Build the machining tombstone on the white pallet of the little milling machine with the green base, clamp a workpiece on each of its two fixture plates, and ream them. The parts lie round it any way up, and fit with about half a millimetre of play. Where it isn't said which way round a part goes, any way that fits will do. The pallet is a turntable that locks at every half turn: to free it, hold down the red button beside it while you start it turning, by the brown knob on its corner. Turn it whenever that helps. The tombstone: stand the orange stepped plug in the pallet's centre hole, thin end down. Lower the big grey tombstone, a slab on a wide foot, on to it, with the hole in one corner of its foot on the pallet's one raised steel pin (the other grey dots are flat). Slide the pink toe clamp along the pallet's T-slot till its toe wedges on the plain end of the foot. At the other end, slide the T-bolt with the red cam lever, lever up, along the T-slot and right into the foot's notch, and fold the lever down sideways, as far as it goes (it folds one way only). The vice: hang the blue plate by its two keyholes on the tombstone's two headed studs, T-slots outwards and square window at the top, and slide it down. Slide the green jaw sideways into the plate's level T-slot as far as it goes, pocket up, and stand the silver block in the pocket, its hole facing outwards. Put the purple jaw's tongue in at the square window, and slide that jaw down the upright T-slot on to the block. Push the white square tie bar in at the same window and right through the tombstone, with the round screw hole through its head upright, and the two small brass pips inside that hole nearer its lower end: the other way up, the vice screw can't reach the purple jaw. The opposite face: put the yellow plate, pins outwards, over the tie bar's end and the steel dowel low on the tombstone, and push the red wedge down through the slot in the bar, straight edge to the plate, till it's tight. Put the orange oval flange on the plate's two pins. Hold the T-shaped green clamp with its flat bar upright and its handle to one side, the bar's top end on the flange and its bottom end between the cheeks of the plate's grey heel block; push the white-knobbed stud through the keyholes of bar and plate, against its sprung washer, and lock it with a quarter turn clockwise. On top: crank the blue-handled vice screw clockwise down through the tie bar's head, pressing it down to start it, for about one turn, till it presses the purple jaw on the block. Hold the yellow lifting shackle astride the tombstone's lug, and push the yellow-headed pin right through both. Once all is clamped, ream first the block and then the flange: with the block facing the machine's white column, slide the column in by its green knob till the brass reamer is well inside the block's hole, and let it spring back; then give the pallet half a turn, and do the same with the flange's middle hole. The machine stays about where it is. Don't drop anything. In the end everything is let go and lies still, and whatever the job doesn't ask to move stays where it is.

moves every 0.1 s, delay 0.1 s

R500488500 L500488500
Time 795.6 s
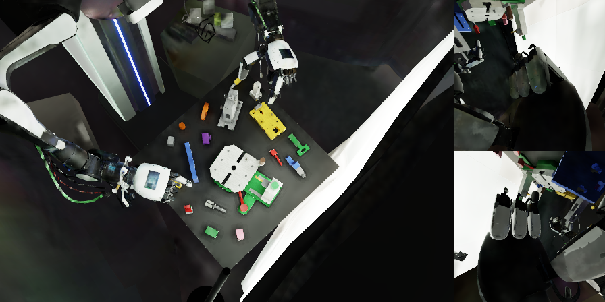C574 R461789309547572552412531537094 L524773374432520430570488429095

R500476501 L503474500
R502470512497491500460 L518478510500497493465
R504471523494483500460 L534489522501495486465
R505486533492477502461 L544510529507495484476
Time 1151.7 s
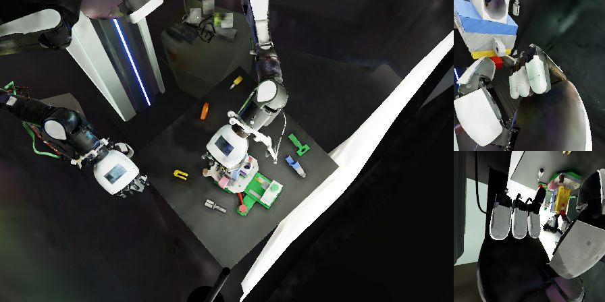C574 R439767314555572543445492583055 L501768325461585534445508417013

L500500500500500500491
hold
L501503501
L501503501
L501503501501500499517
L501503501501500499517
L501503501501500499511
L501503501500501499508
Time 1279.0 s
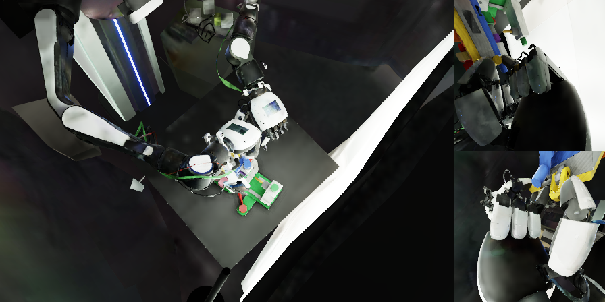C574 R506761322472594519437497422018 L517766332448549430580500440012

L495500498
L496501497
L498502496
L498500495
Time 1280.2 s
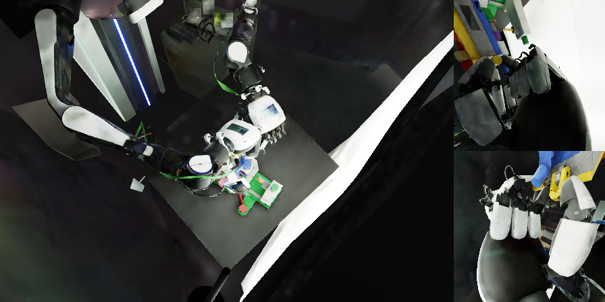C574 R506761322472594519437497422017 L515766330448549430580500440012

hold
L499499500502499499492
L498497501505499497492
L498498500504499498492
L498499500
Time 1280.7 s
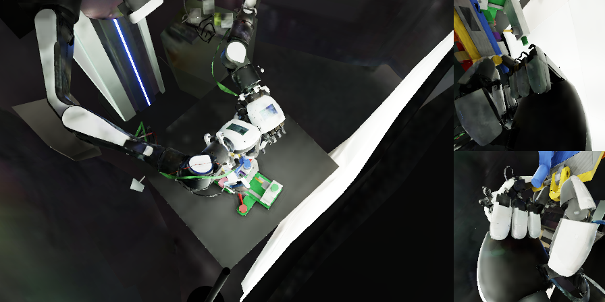C574 R506761322472594519437497422017 L515766330450553432580499441012

hold
hold
hold
L499500500498500502492
L499500499496500503492
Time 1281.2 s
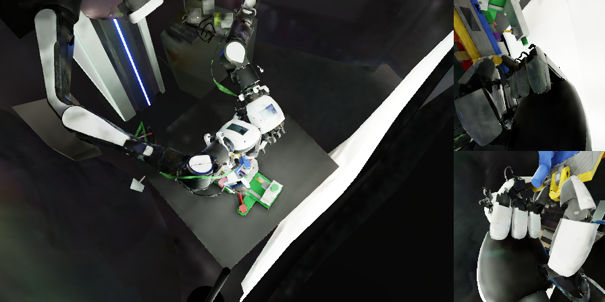C574 R506761322472594519437497422017 L515766330450553431581500441012

L499500498496501502492
L498500498497501501492
L497500498497501502492
L497499497497501502492
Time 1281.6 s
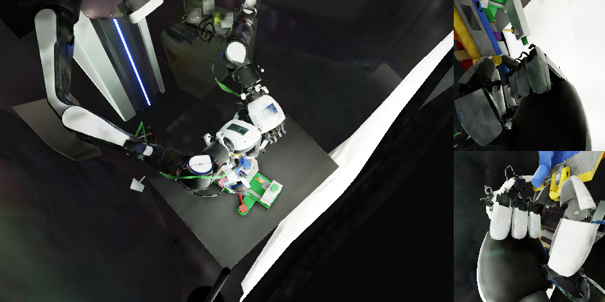C574 R507761322472594519437497422017 L515767330449548429582501442012

L500500500500500500492
L500500500500500500492
hold
hold
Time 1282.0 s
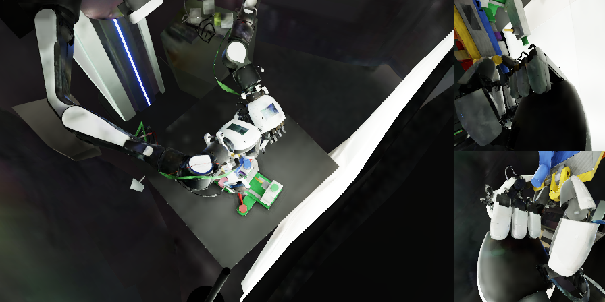C574 R506761322472594519437497422017 L515767330449547428582501442012

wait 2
R500499501 L500500500
R499499501 L500500501
L500500502
L499500502
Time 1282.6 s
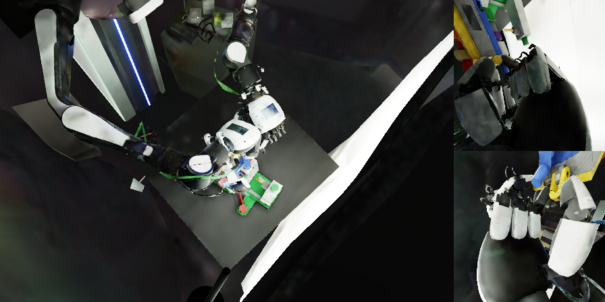C574 R506761322472594519437497422017 L515767330449547428582501442011

hold
hold
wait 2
L498499499499500501505
L496499498498500502500
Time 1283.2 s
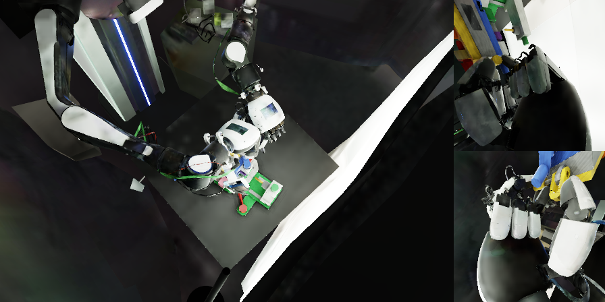C574 R506761322472594519437497422017 L515767330449547428582501442011

L496498497497500502500
L495498497496501502500
L494497497496501502500
L494496496496501502500
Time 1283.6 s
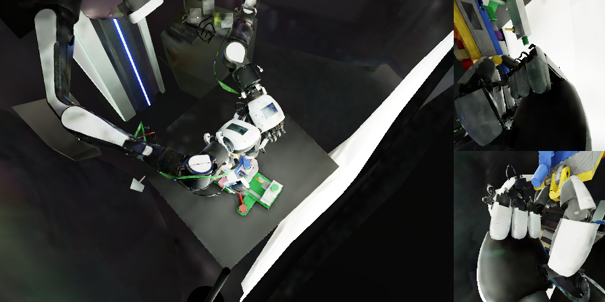C574 R506761322472594519437497422017 L515767330448543426582501443011

L494496495496501503500
L493496494496502503500
L493496494496502502500
L493496495497501502500
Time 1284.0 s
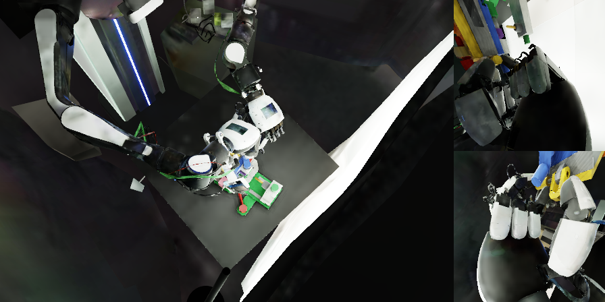C574 R506761322472594519437497422017 L514767329447538424582501443011

L493497495
L494497494498501501500
L493498494498502501500
L493498494498502501500
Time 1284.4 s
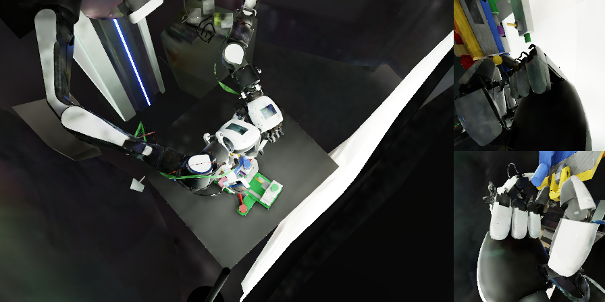C574 R506761322472594519437497422017 L513767328447536423582501443011

L492497493
L500500500500500500500
L500500500
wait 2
R500500500500500500520
R500500500500500500520
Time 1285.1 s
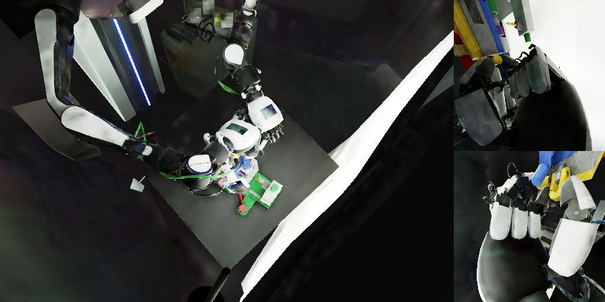C574 R506761322472594519437497422018 L513767328447536423582501443011

R500500500500500500517
R500500500500500500510
R500500500500500500507
R500500500500500500506
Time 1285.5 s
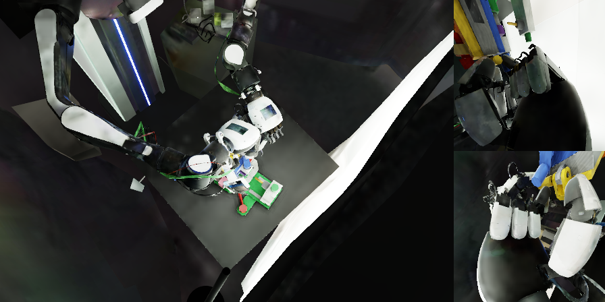C574 R506761322472594519437497422027 L513767328446536424582501443011

R500500500500500500505
R500500500500500500505
R501494498500500500505
R502488496500500500505
R504481493500500500505
R506476493
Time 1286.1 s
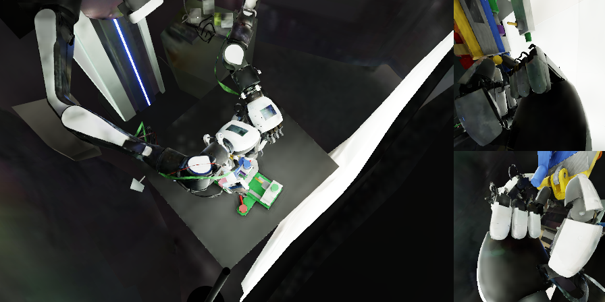C574 R506759321471594518437496423028 L513767328446536424582501443011

R506483497
R504492501
R501498502
hold
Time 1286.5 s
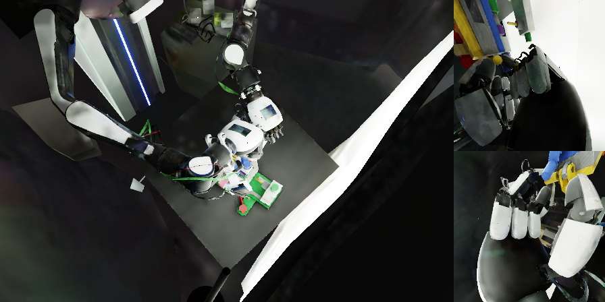C574 R508754319472594519437497423028 L513767328446536424582501443011

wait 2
L499500498
L499499497
L497499497
L497499497
L496499497
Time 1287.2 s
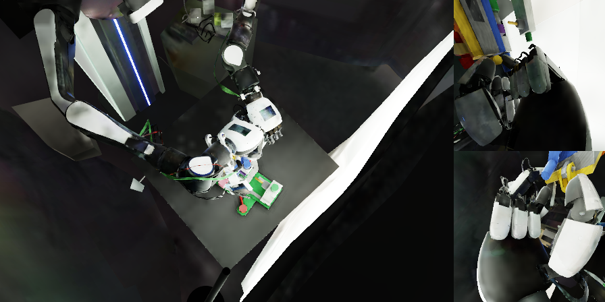C574 R507754319472594519437497422028 L512767327447536424582501443011

L494499497499502501500
L493499497
L492499497
L500500500500500500500
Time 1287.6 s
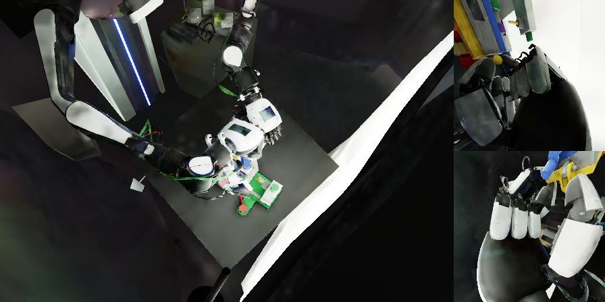C574 R507754319472594519437497422028 L512767326447536423582501443011

hold
hold
hold
L498500500500500500515
L498500500500500500515
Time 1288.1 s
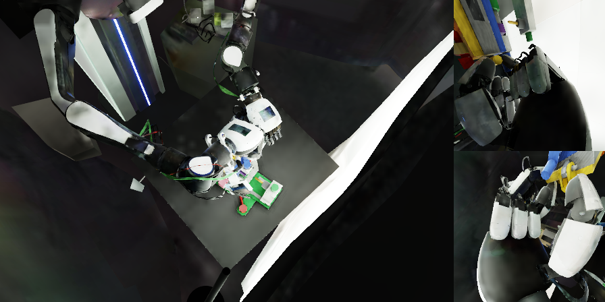C574 R507754319472594519437497422028 L512767326447536423582501443012

L498500500500500500508
L499501501500500500506
L500501501500500500505
L501501501501500500505
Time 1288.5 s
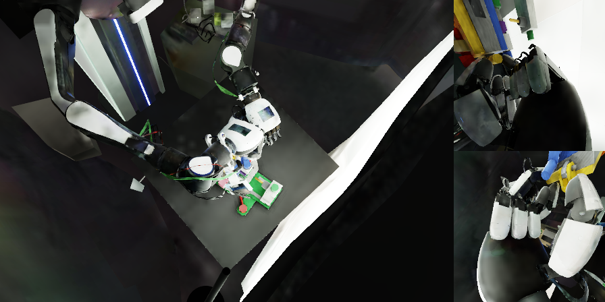C574 R507754319472594519437497422028 L511766326446535423582501443016

hold
hold
hold
hold
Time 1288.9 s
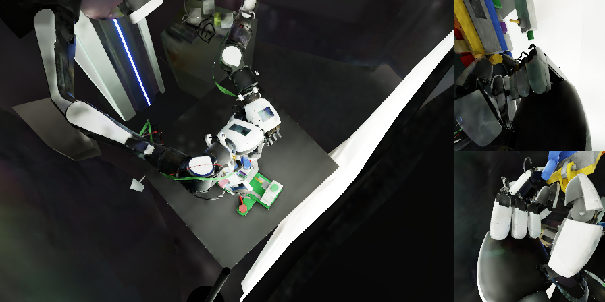C574 R507754319472594519437497422028 L511766326446536424582501443016

R498487501500499499500
R495474502500498498500
R483459506500495497530
R473451510499493496530
R459453508502497495523 L503489505
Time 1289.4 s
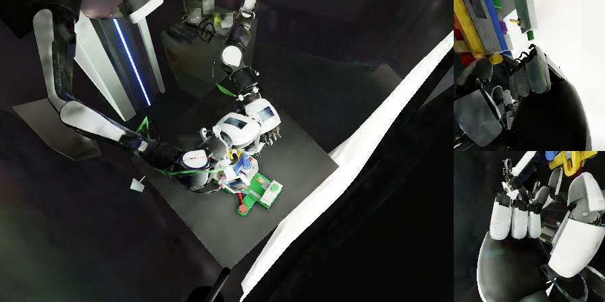C574 R502741322472594517441497419044 L511766326446536424582501443016

R450458504505501495514 L506477509499500500500
R447474497513509492509 L517476502503501499526
R449487492520516490506 L528484493509503498526
R455502487525521492505 L533494482512505500520
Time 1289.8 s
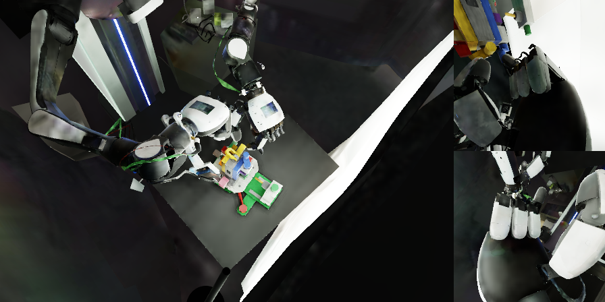C574 R487728326480593530438511423053 L515761328445542428580502440026

R461510484525522494505 L532502475512506501512
R467516483525523497505 L529507470510507501508
R469520484525524500505 L528509469509508501506
R471524483524524504500 L528510469506508499505
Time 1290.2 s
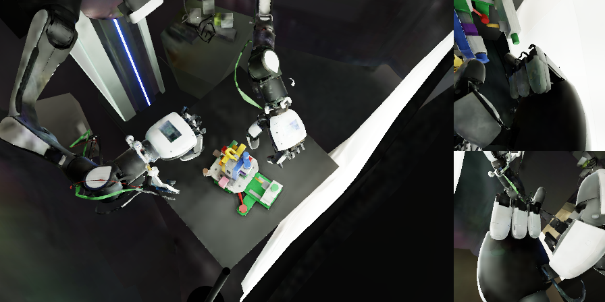C574 R475731322498579562422538450054 L527763321439556444573512433037

R471526482523524506500 L528509468503507499505
R473530481521525510500 L524511469500506497505
R474533481519525514500 L519513470499504496500
R475537480517524517500 L506517474500503496500
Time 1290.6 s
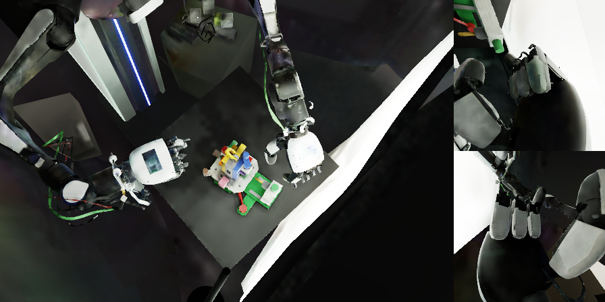C574 R466739317515557581409540489054 L538767310437562454565511425038

R476538480516523518500 L493519476500502498500
R477541479514523520500 L490513485
R478543480512523521500 L492506493
R479545480511523522500 L497501498
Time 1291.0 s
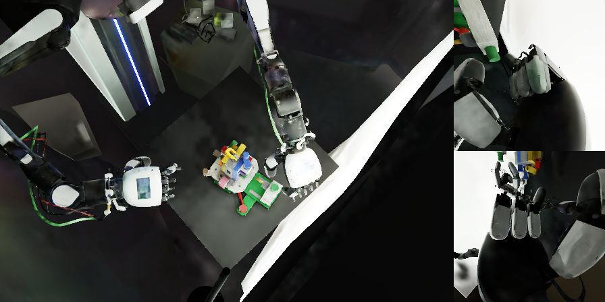C574 R458753310529543585404516525054 L537773303437564456563509423038

R479546479511523522500 L502500501
R479547479509522521500 L502500501
R479548479508522521500 L502500501
R480540483506516517500
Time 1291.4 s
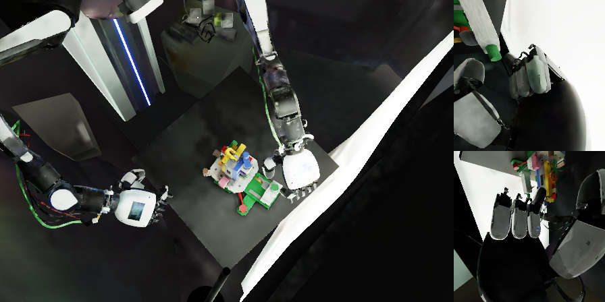C574 R449772301546541579419482556054 L536773302437564456563509423038

R482532487503511513500
R490518493501506507500
R495508497500502503500
hold
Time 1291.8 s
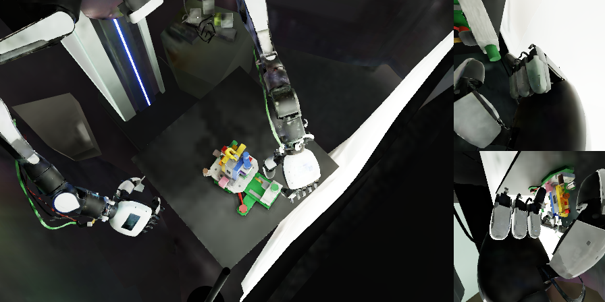C574 R445780298549544575428472563054 L537773302437564456563509423038

hold
hold
hold
L498503499500500500496
L497506498
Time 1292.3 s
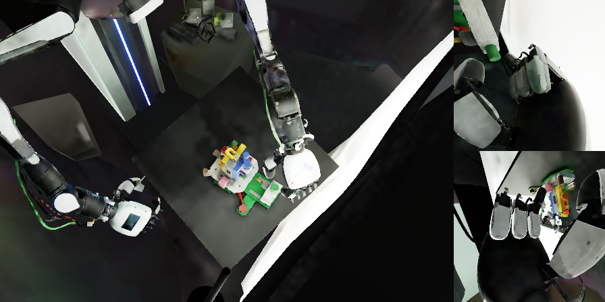C574 R445780298549544575428472563054 L537773302437564456563509423038

L496507497500499500500
L496508497
L494508497
L493507496
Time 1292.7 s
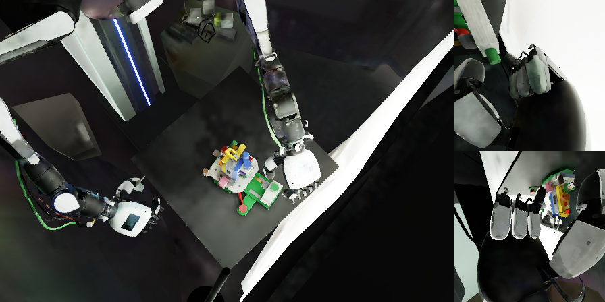C574 R445780298549544575428472563054 L537775302438564455565509424038

L495505497500500500494
L497502498500500500494
L498501500500501499488
L498501499500501500488
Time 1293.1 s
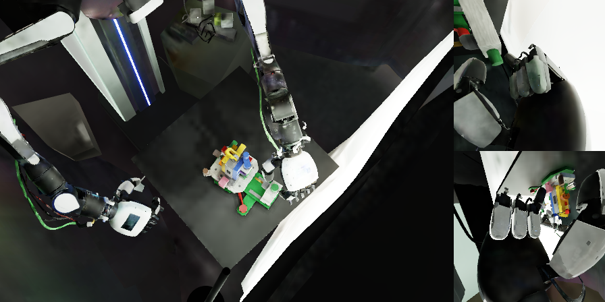C574 R445780298549544575428472563054 L536776301438564454565509424033

L498501499500501500488
L498501499500500501488
L498501500500500500489
L498501500500500500491
